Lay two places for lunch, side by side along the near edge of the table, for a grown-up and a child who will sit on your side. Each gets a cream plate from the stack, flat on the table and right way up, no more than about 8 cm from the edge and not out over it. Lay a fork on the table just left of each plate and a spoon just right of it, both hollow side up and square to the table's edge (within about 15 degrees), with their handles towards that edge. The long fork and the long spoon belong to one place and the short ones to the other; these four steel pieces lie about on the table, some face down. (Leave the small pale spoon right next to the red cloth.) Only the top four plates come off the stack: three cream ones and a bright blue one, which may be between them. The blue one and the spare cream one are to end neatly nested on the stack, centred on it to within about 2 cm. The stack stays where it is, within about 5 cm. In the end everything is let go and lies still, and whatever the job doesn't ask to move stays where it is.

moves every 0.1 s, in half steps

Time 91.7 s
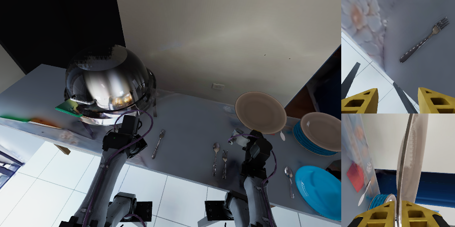C550 R603655354539518590507402517002 L467665335505591541578471555036

R369586452473490510499
R385588451472494508499
R401590450472500504499
R419588449474506500499
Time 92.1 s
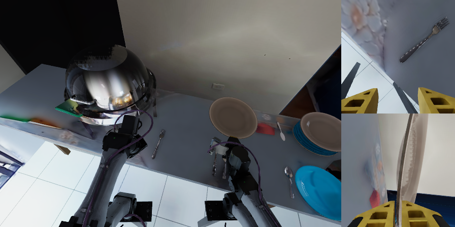C550 R576663349520524595508403523002 L467665335505591541578471555036

R425584449476508496499
R424582447480510493499
R423580449483510491499
R418590447485510487499
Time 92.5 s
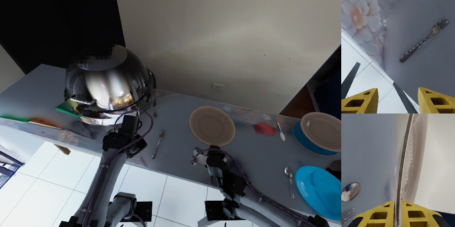C550 R554674342507531595508405531002 L467665335505591541578471555036

R420588447489510487499
R421578449497510490499
R417560455506510496499
R427544463512512499499
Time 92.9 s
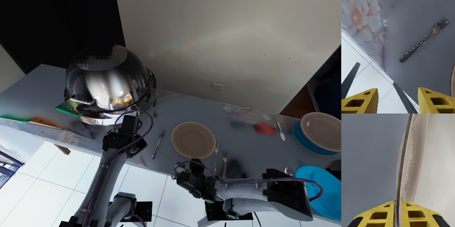C550 R534692332501541591503409541002 L467665335505591541578471555036

R444538467514512497499
R481538481515512489499
R507538492515512481499
R528536500517510477499
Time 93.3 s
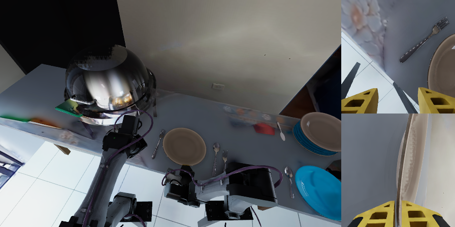C550 R525700329500541591509409541002 L467665335505591541578471555036

R526534504515508479499
R526534502511506479499
R530536498507504478499
R532530496502502476499
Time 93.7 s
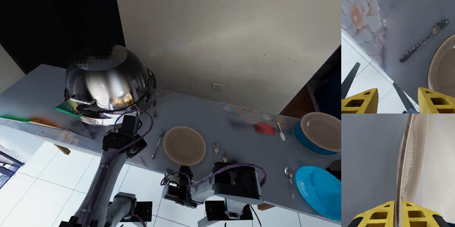C550 R524702330502535594512407534002 L467665335505591541578471555036

R534526494498502474499
R536526492496502474499
R536526492496500472499
R536526492496500472499
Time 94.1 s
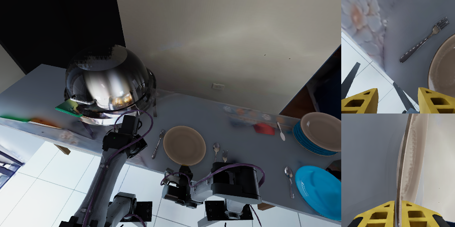C550 R524702330502534594513407533002 L467665335505591541578471555036

R536526492496500472499
R536524492494500472499
R534522494494502474499
R532520494492502476499
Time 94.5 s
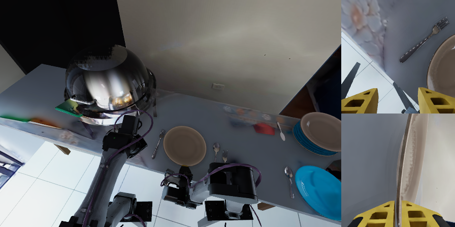C550 R525703329503533595511406532002 L467665335505591541578471555036

R530518494493500478499
R524512494493500482499
R518510497493500486499
R512508497495500488499
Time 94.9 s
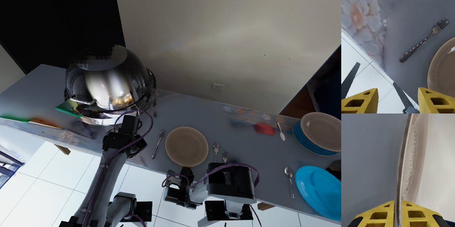C550 R527705329506533594506406533002 L467665335505591541578471555036

R508506497495498490499
R506504498496498492499
R504504498496498494499
hold
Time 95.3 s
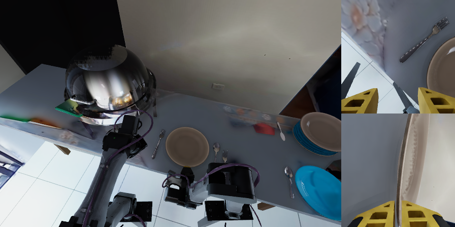C550 R528705329506534594503406534002 L467665335505591541578471555036

hold
hold
hold
R500500500498500500515
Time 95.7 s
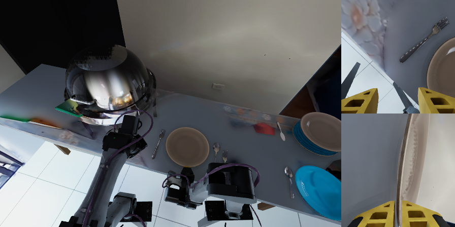C550 R528705329506535594502406535004 L467665335505591541578471555036

R498500500498500500515
R498498500500500500511
R498504500
R498504500
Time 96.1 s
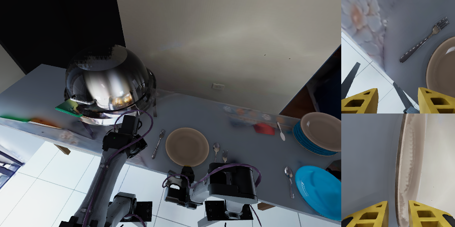C550 R528705329506534594503406534015 L467665335505591541578471555036

R498504500
R497502486
R496498472
R497482458
R495466452
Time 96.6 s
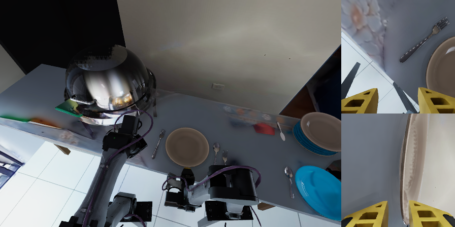C550 R527705324505537593503407537015 L467665335505591541578471555036

R510438469500508502515
R525406490504516508515
R565390514504540528507
R594390524501558544500
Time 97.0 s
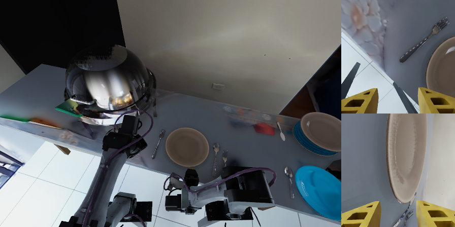C550 R533697321512545588515411543030 L467665335505591541578471555036

R626404534501576554500
R642414533502582558500
R646424533506584562500
R650434531508584562500
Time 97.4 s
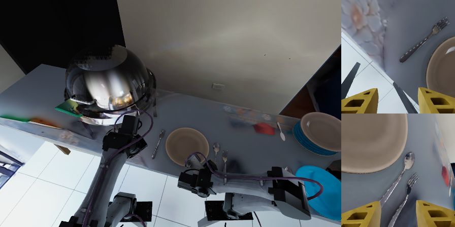C550 R555686326533558575564428528030 L467665335505591541578471555036

R642446527511576553510
R628456524513568545510
R610464525512556537511
R598466530516550533506
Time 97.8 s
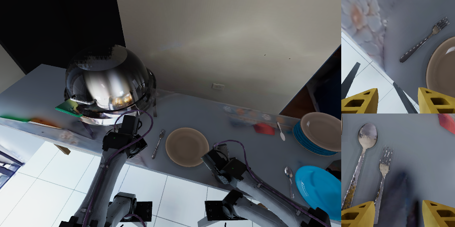C550 R578682327544569557587451491044 L467665335505591541578471555036

R586466537520546533509
R583462545526544534506
R588458553532546534509
R594448560540548536507
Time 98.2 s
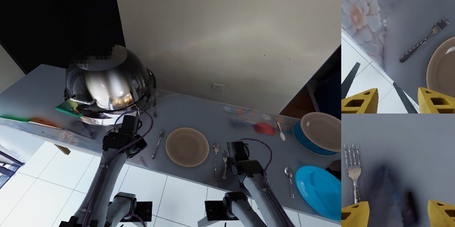C550 R594684326546578543587472459055 L467665335505591541578471555036

R609440571550554537510
R625430582558562536506
R644432587564568534509
R658432590570574532506
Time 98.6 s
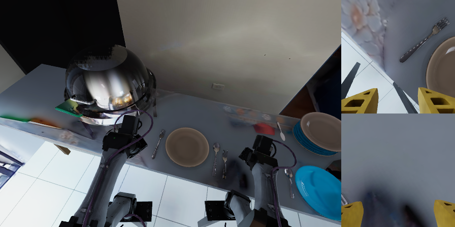C550 R611684330540584536566501425067 L467665335505591541578471555036

R672432589576580527509
R682430587577584521506
R692432584579584515510
R697438578579586511507
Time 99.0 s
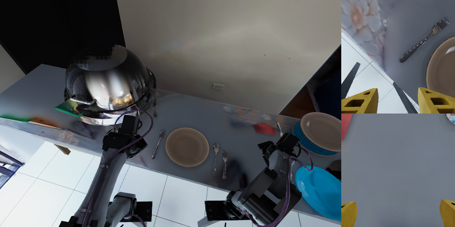C550 R633685337537584540522534409079 L467665335505591541578471555036

R703444573580588505509
R707446569580588501505
R711450565580588495500
R716452560579586489500
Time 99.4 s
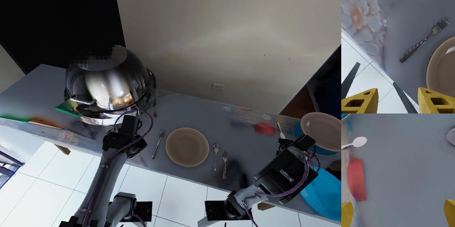C550 R657690344544578545476558422086 L467665335505591541578471555036

R718456556579584483500
R720460552579584479500
R693458542566572474500
R666454534556560468500
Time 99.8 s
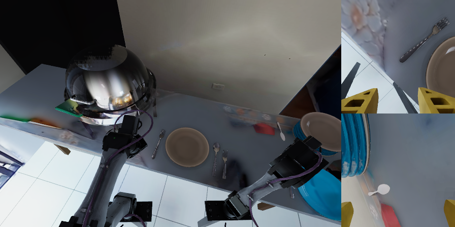C550 R678697352556568547450573454086 L467665335505591541578471555036

R625438516538544466500
R599430506526532466500
R580426499516524467500
R574432495510520467500
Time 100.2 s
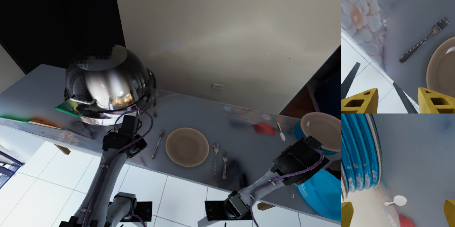C550 R684696354561562549447578467086 L467665335505591541578471555036

R570438494506518468500
R568440494504518470500
R560448494504516472500
R542464493503512478500
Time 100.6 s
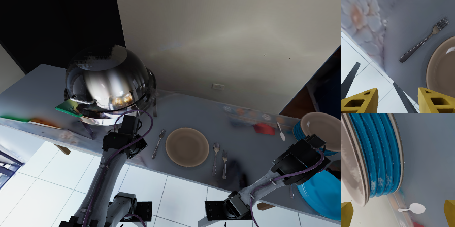C550 R690690354569555547452583472086 L467665335505591541578471555036

R524482494501508486500
R512492497499504492500
R506494500
hold
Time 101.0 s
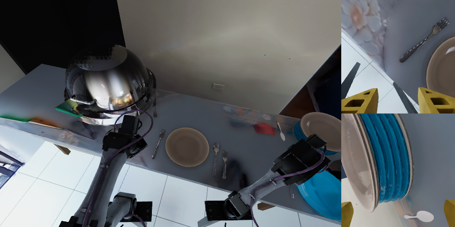C550 R692689353573552544455586474086 L467665335505591541578471555036

hold
hold
hold
R511500509498498504500
R521502515495498508500
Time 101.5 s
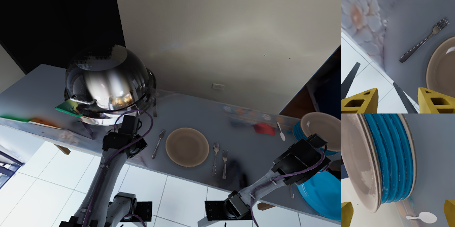C550 R694687354574550545457586475086 L467665335505591541578471555036

R540508526491498517500
R546522529484498527500
R535542522482498529500
R517560511482498531500
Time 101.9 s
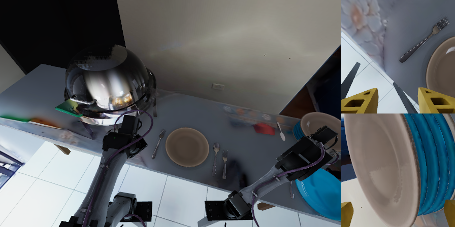C550 R706683361573552544455585474086 L467665335505591541578471555036

R498590498484498529500
R494604496486498525500
R492602497489498521500
R494590500491498515500
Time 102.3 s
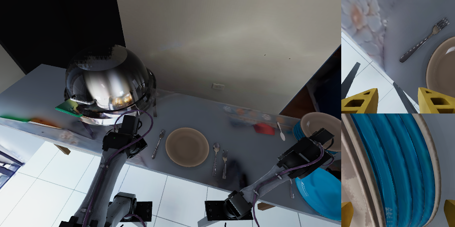C550 R707696362569560541449580469086 L467665335505591541578471555036

R486556497495498510500
R475536490497498508500
R459534479497498508500
R442534470497498510500
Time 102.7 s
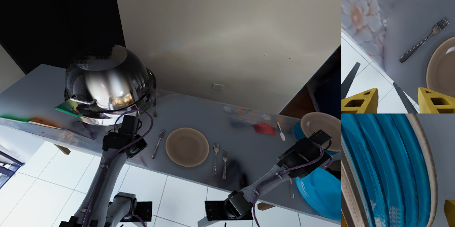C550 R708697362571557542451582471086 L467665335505591541578471555036

R429528460493498514500
R423520457491498517500
R431510462497498510500
R440504468502498500500
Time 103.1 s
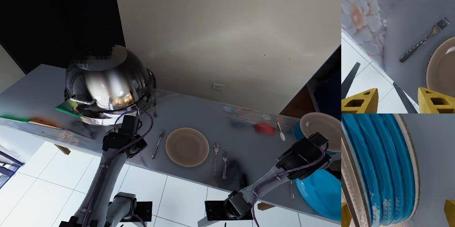C550 R702696358572555543453584472086 L467665335505591541578471555036

R450478473515498479478
R456450477527498458478
R463444480527498456461
R473442488527498458471
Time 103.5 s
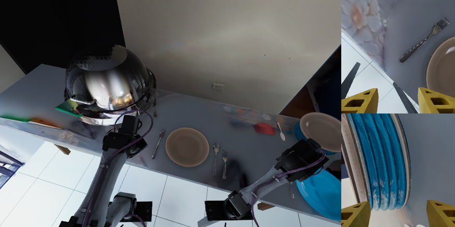C550 R696695354579540547466592480044 L467665335505591541578471555036

R492428499524498464485
R498430502518498473500
R494452500511498485500
R490472497506498494500
